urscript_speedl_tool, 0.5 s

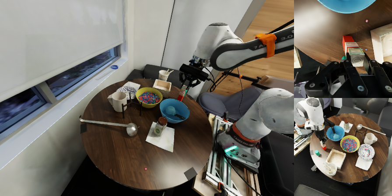R 294 341 543, 0 99 14, -82 -8 57, 30. Camera 468, 8 65 76, 99 -12 0

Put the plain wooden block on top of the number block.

speedl(in_tool([0.002, -0.001, 0.010, 0.00, 0.00, 0.00]), a=5)
rq_move(255)
